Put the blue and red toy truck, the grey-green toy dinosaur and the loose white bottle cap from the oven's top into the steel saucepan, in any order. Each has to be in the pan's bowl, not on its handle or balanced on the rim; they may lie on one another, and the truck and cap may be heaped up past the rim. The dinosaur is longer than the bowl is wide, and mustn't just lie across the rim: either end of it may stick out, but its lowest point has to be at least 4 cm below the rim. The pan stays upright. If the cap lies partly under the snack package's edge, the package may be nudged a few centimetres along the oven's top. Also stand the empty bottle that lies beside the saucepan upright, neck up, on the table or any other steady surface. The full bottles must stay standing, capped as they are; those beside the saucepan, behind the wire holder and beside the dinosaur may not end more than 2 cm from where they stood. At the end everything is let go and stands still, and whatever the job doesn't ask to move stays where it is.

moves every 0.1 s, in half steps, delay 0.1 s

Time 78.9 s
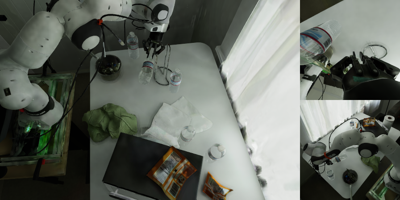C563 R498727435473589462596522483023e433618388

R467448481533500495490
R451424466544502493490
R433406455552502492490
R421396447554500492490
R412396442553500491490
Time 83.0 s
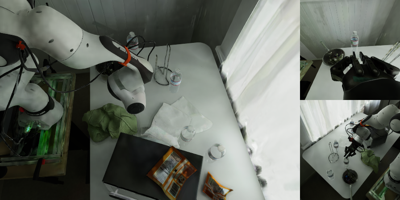C563 R476701406489539591599506509023e410580343

hold
hold
hold
R497502500497500500535
R497502500497500500535
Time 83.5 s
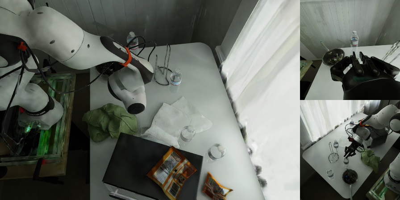C563 R476701406489539591599506509023e410581343

R497502500497500500535
R496502498497500500527
R496500498498498501518
R496500498498498501508
R496500498
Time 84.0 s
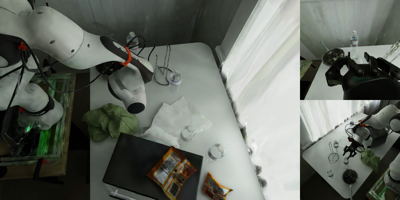C563 R477702407489540591599506509058e410581343

R496500498
R496500498
R496500498
R496500498
R496500498
hold
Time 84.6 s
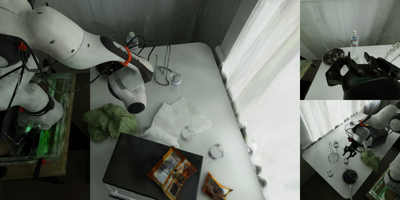C563 R476702407489540591599506510057e410581343

R499496493
R501494489
R503484470
R506478458
R504474462
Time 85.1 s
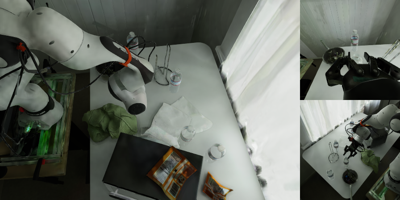C563 R477702404488541590599506510057e410580342

R501472462
R498470467
R496472471
R496472474
R496474477
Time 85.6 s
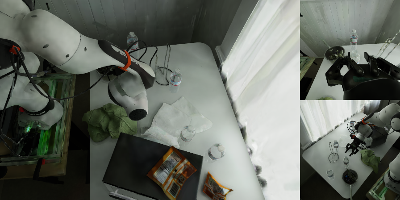C563 R478700398488541590599506510057e409580340

R494476481
R494476484
R494478484
R495476483
R495478486
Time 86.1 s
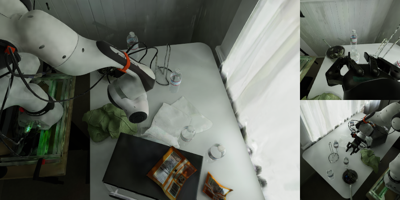C563 R478698394488541590599506510057e408580340

R495480491
R493482495
R493484498
R493488498
R494492500
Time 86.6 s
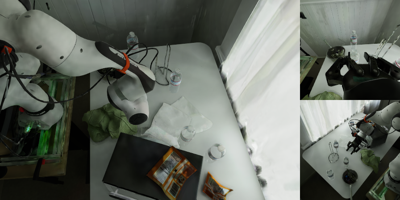C563 R478696393488540591599506510057e407579340

R494496502
R494496502
R494498502
R494498502
R494498502
R494498502
R494498502
R496498501
R496498501
R496498501
R496500501
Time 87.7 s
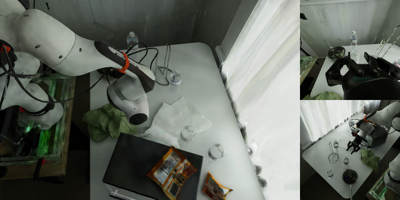C563 R478696393488540591599507510057e407579340

R496500501
R496502501
R496502501
R496502501
R496502501
R496502501
R496500501
R496500501
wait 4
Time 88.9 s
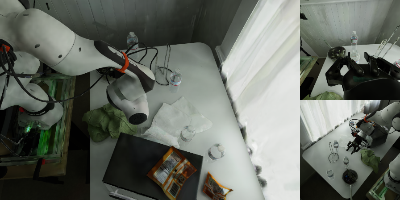C563 R478696393488540591599507510057e407579340

hold
hold
hold
hold
hold
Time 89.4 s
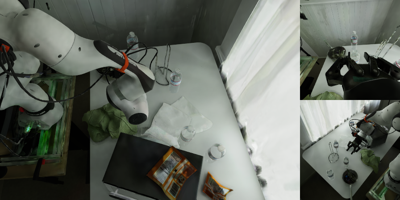C563 R478696393488540591599507510057e406579340

done
